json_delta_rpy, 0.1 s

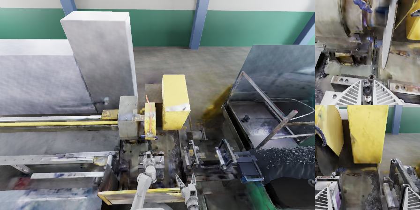R 334 -260 534, 92 0 -38, 0 -100 -1, 119. L 563 26 413, 76 9 -65, 12 -99 0, 16. Camera -42 -15 1678, 70 -4 -71, -4 -100 2

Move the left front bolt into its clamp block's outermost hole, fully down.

{"left": {"position": {"x": 0.0, "y": 12.6, "z": 0.2}, "rotation": {"roll": 0.1, "pitch": -0.1, "yaw": -0.8}, "grip": 0.09}}
